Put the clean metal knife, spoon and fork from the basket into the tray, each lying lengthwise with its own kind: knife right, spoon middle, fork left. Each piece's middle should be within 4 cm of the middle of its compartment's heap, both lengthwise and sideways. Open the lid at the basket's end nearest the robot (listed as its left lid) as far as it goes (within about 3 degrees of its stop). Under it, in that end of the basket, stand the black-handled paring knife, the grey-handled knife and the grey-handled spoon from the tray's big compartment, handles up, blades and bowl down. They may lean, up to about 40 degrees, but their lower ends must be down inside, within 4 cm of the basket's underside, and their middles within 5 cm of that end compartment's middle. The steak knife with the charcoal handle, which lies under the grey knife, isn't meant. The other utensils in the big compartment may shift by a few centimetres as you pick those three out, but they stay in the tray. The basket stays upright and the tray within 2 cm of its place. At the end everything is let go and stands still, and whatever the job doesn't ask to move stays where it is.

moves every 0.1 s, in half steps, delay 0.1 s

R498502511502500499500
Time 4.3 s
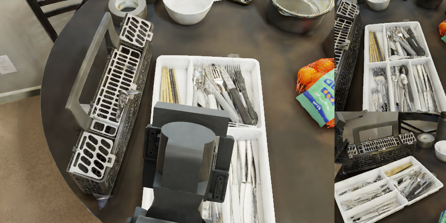C560 R508634292515565574598497483074

R495504522505502497500
R489514548512504492495
R483530569512508490495
R471560586513516487492
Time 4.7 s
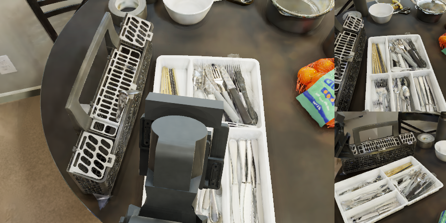C560 R506629299515555582599497484068

R459590594513524487500
R439600589521530491488
R430598575526536495495
R419598544528540503487
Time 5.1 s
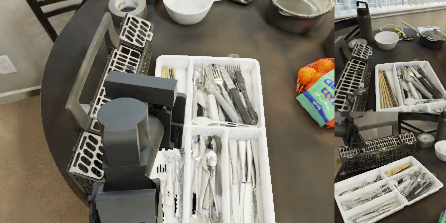C560 R493632320521532592598497479054

R414600523533542510495
R429598494525540512491
R447598475517536515500
R476584468507532510495
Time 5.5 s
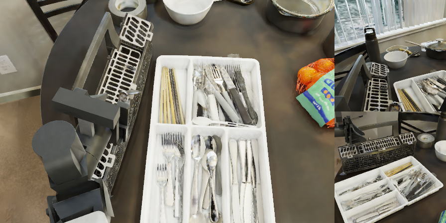C560 R473639328530508595594512469041

R493570468502526506500
R510560475496520501500
R516556480492514498500
R513556484488510496500
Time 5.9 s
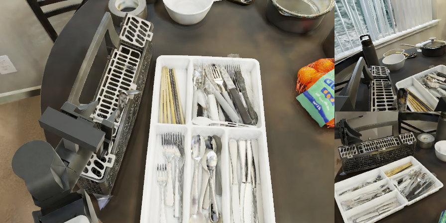C560 R469642325538503592590521462039

R510554486487506494500
R508554487487506494500
R507554488487504494500
R505546489489502495500
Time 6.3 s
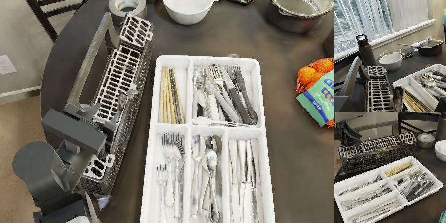C560 R470644325541504591589520459039

R503528493493502497500
R501510497
hold
hold
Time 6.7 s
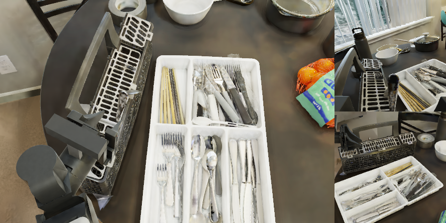C560 R471648324542507590589517457039

hold
R507500507
R513500516
R521500532
R525498546
R524488551
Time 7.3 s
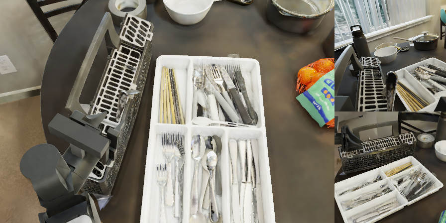C560 R472651325543508590589515456039

R514474551507498503500
R505468544509496503500
R505470540508496502500
R504472531508496502500
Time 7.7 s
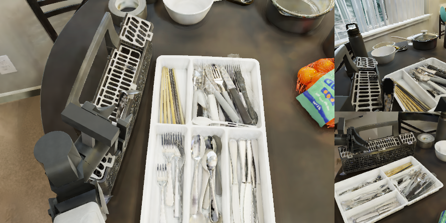C560 R475653330544509589588515455039

R502470525508496502500
R502468521508496502500
R502466521508498502500
R502466521508498502500
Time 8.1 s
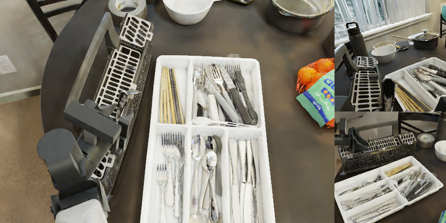C560 R475653331543510590589515456039

R503466519508498502500
R503476515506498501500
R501486509
R499492503
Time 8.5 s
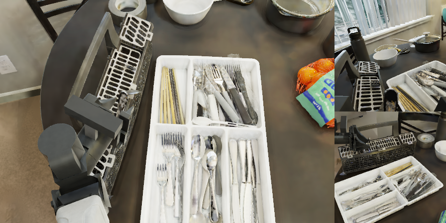C560 R476650333543507590589517457039

R498496501
hold
hold
R500498500500500500495
R500498500500500500495
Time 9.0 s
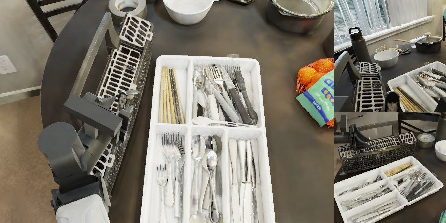C560 R476650333542507590589517457037

R500498500500500500490
R500498500500500500490
R502500499500500500490
R502500499500500500491
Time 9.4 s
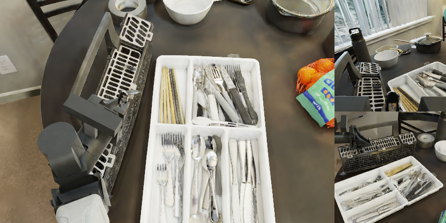C560 R476649333542507591589517458020

R502500499500500500490
R502500499500502500492
R502500499500502500495
R502500499500502500495
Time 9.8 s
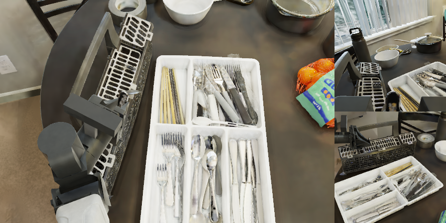C560 R475649333542507591589517458016

R500498500503494498505
R499496498506486498500
R496494498509472496500
R493502493510462493500
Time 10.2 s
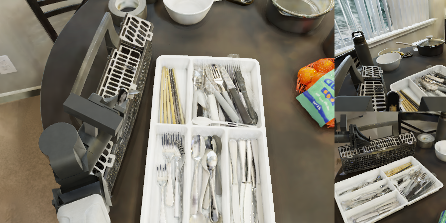C560 R476648334539503592590519461016

R488496489512454492500
R484488487511452491500
R488476489506462491500
R492464488504472492500
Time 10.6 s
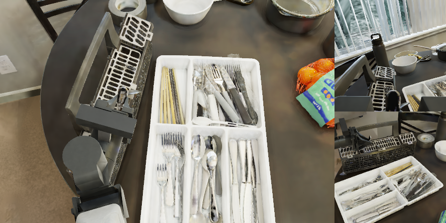C560 R475647335520497598596520481016

R499452488504484495500
R505444489503490498500
R510426493503494498500
R514402500507498500500
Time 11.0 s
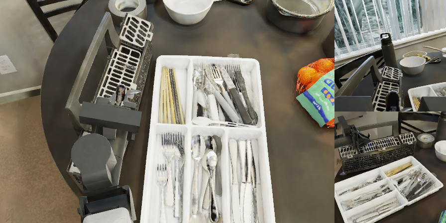C560 R475644334511499599598517490016

R519380504513500501500
R521372503514500500500
R517378501513500501500
R514386500510498501500
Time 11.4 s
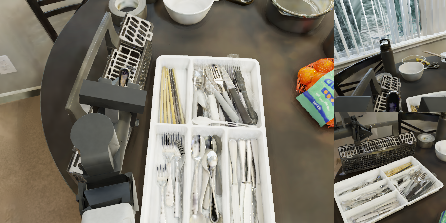C560 R479631336512499599598517489016

R516394499510498501500
R519398497511496502500
R537422487510496501500
R552442480510496501500
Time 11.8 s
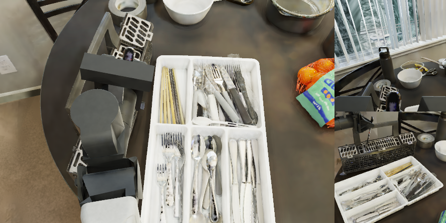C560 R483619337512499599598517488016

R546460479508496502500
R531472482507494500500
R506482484506492501500
R494488487503492501500
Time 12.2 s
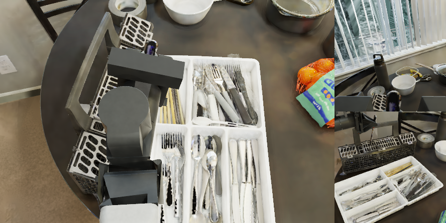C560 R492614336513496599598517488016

R490490488503494501500
R491492487
R494492487
R494492487
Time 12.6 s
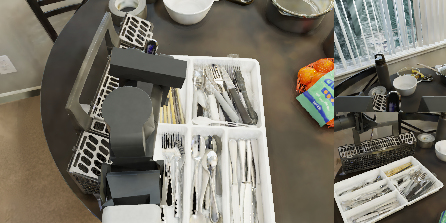C560 R492614336512495599598517489016

R495494489
R494502492
R496510498
R497512499
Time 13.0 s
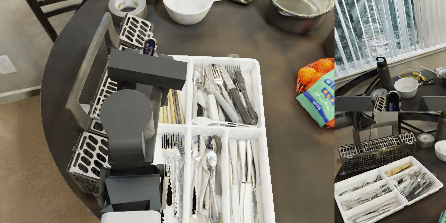C560 R491612334511493599598517490016

R498508501
R498504501
hold
hold
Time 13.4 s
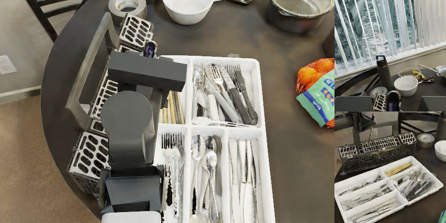C560 R491613334511494599598517491016

hold
R507508500496500501500
R513512498493500500500
R530528495482498498500
R549536491473498496500
R570544487462496494500
R582536486461492492500
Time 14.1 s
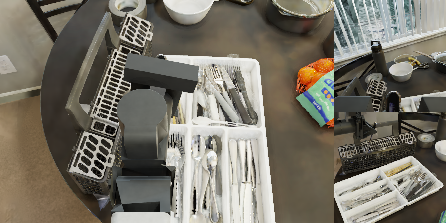C560 R497623332511512599598515488016

R598536488456488488500
R605552493448486486500
R606572497442484485500
R603578499442482485500
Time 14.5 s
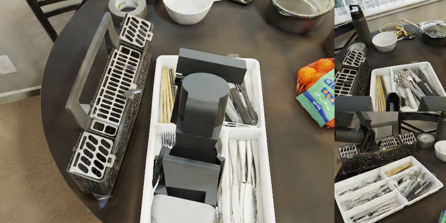C560 R514634325510544589598509484016

R599580502445480486500
R599584502446482488500
R594594500446484490500
R588606499445486493500
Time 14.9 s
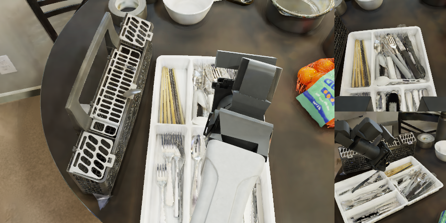C560 R529650321506574567599503488016

R579610500448488494500
R579610500448492494500
R568600501455494494500
R557592503463496491500
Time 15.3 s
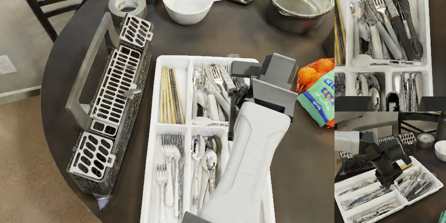C560 R539669320499592539600504492016

R538580503470496491500
R525574505473496492500
R518562505478496493500
R517556503484496494500
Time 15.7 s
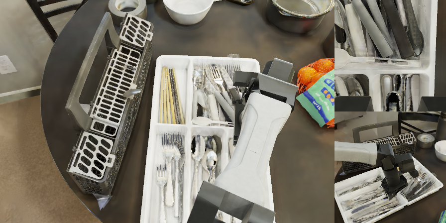C560 R543681320499597523600503492016

R512544504488496493500
R508536504491496494500
R505526504494496494500
R505518504494496494500
